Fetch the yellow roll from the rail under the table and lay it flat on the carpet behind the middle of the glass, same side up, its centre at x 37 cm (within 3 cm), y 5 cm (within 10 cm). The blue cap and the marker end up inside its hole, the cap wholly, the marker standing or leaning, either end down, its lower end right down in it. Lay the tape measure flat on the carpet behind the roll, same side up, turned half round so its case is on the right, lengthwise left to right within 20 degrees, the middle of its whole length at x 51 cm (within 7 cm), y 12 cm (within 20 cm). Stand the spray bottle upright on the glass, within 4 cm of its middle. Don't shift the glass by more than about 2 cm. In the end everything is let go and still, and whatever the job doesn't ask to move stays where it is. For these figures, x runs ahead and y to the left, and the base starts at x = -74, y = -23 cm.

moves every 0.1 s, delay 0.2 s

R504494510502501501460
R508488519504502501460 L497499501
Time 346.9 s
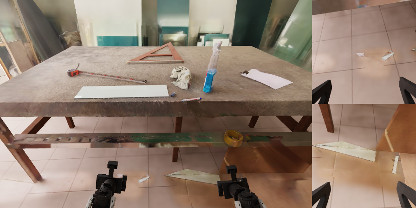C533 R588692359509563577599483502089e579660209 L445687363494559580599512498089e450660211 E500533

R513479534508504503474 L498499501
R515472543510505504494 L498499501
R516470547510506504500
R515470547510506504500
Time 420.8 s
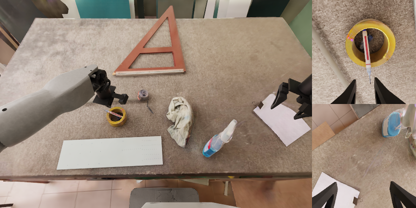C560 R603613307486597478415500553071e671556230 L439663345499600500474500403024e377590258 E500561

R443496492 L435494494498493494500
R443495492 L436496494498493493500
R444497492 L436494494498493493500
R446499492 L437492496499493494500
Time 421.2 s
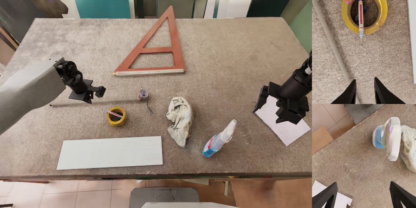C560 R585613304486597478416500554071e668561238 L418656345508600499482500402024e368581249 E500561

R463508495e488508525 L437491497499493494500
R478516497e494502514 L438492496499493493500
R493509502 L440493496499493493500
R499499506 L442493496499493494500e495495489
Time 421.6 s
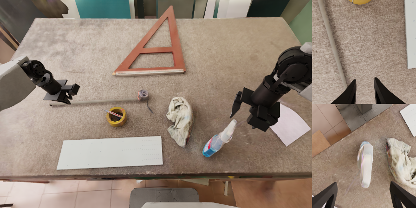C560 R567616300486596476414500551071e663568249 L394654343518598498490499400024e363575241 E500561

R499497503 L455493498499495495500e498499493
R499497502 L468497496499496496500
R499498502e501491502 L487503494498499497500
R499498502e501491502 L498500499
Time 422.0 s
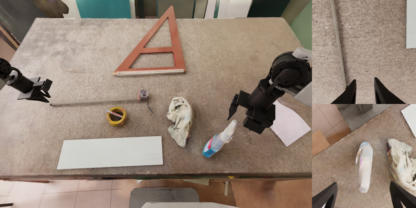C560 R567618300487596477414501552071e663568250 L373651343525597500499500400024e361573238 E500561

R500495503 L502497501
R500496502 L503497501
R500502497 L503497501
R500502497 L502497501
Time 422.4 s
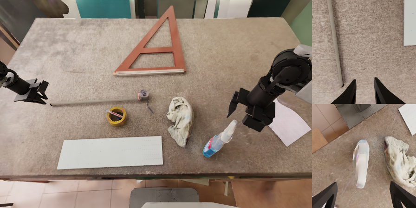C560 R567616302486597479414499552071e663566251 L371652342526597499499499400024e361573237 E500561

L501497501
L501498501
hold
hold
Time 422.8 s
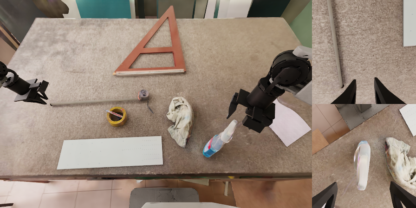C560 R567617301486597478414500552071e663566251 L371652342527596498499499400024e361573238 E500561

hold
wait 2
R498510497
R497521494
R496533490500501500500
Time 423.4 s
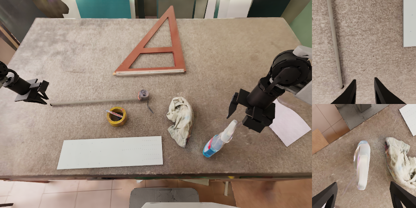C560 R567617301486597478414499552071e663566251 L371652342527596498499499400024e361573238 E500561

R495540487
R495536488
R495528490
R495520495
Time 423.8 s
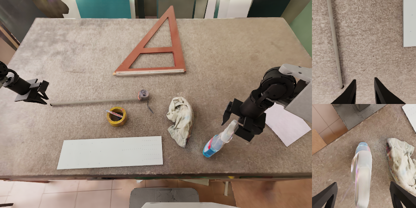C560 R566630298486597479415499553071e663569249 L371652342527596498499499400024e361573238 E500561

R496516496
R498509498499500500460
R498504498499500500460
R499500500500499500460
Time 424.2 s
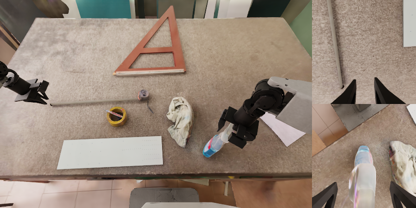C560 R565637296486597479415499553064e662572248 L371652342527596498499499400024e361573238 E500561

R499499500500499500462
R499499500500499501471
R499499500500500500472
R499500500500500500472
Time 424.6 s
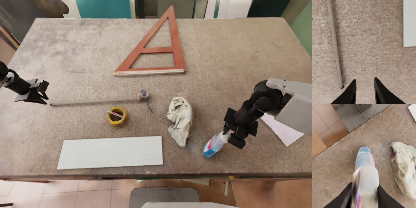C560 R565638296486597478416500553029e662572248 L371652342527596498499499400024e361573238 E500561

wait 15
R499484500
R499471500
R499453499
R499438503
R485442505
R470452502502501499490
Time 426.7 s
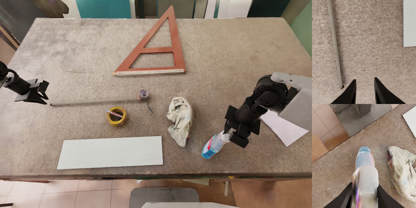C560 R562628295484596476415499553029e661571251 L371652342527596498499499400024e361573238 E500561

R451471498500501499490
R440483496500501500490
R437492498500501499490e460505558
R435494498500501499490e455500559
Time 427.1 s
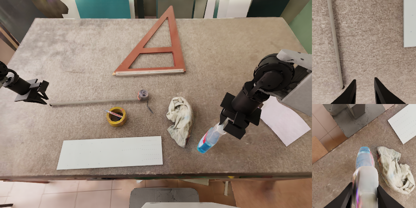C560 R550614296484596479418499557029e656570261 L371652342527596498499499400024e361573238 E500561

R432490501501502500490e450497560
R430489502502502500490e445498559
R428492500501502499490e439498557
R426493498500502499490e434497555
